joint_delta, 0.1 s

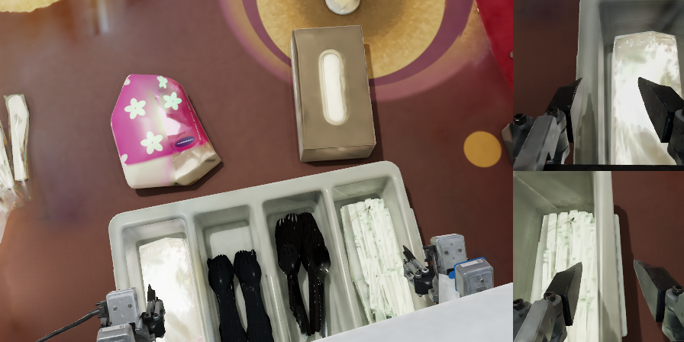R joints -115 71 24 113 23 -18 16, 206 -253 117, 60 -4 -80, -6 -100 0, 46. L joints 94 -44 6 -114 -45 10 -40, 261 208 129, 63 -4 -77, -8 -100 -1, 46. Camera 109 51 1209, 26 -7 -96, -27 -96 0

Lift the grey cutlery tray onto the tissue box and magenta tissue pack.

R503500500494502502499501 L524526483513475478527499
